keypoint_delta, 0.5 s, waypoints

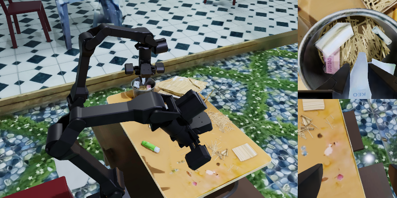R 158 614 533, 60 79 13, 21 0 -98, 60. L -23 735 1081, -4 100 6, -99 -3 -12, 14. Camera 839, 0 62 78, 100 0 0

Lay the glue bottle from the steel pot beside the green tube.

R500500500500500500500500499 L503474407502501490490500503
